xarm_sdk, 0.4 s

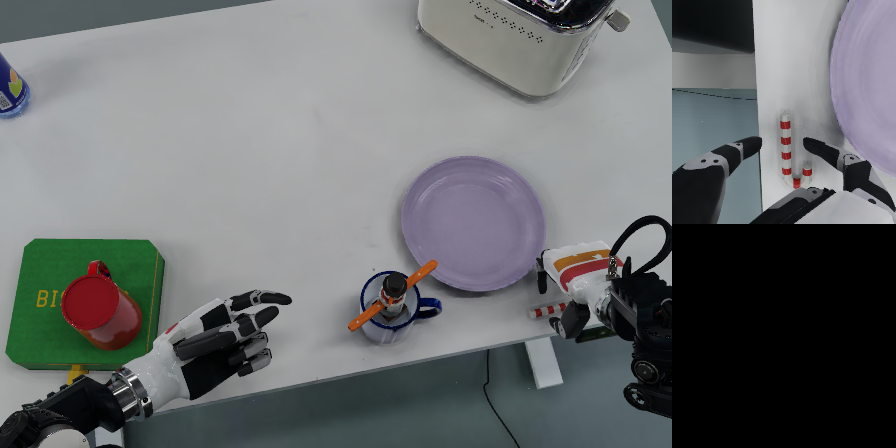R 348 -306 37, -11 14 -98, 99 2 -11, 35, tips -8 103 205, -9 161 209, -16 119 145, -37 124 145, -55 128 144. L 346 37 233, 4 -90 44, 52 -36 -77, 46, tips -16 111 185, -12 184 187, 1 134 131, 21 141 129, 39 150 128. Camera 148 9 948, 37 -7 -93, -18 -98 0
right.set_servo_cartesian([347.5, -305.8, 37.5, -173.6, -8.0, 90.0])
right.set_gripper_position(283)
right.move_thumb(-7.6, 102.6, 204.6)
right.move_index(-8.9, 160.8, 209.2)
right.move_middle(-16.1, 118.9, 144.6)
right.move_ring(-36.5, 123.5, 144.8)
right.move_little(-54.9, 128.1, 144.2)
left.set_servo_cartesian([346.2, 37.3, 233.5, -60.3, 27.1, -163.0])
left.set_gripper_position(409)
left.move_thumb(-16.1, 111.3, 185.5)
left.move_index(-12.1, 184.0, 187.1)
left.move_middle(1.2, 134.2, 131.1)
left.move_ring(20.7, 141.0, 129.4)
left.move_little(38.6, 149.8, 128.2)

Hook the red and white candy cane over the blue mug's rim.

right.set_servo_cartesian([346.9, -305.1, 18.6, -173.6, -8.1, 90.1])
right.set_gripper_position(260)
right.move_index(-8.9, 160.8, 209.3)
right.move_middle(-16.1, 119.0, 144.5)
left.set_servo_cartesian([346.1, 37.4, 233.4, -60.3, 27.2, -163.0])
left.set_gripper_position(383)
left.move_thumb(-16.1, 111.2, 185.5)
left.move_index(-12.1, 184.1, 187.1)
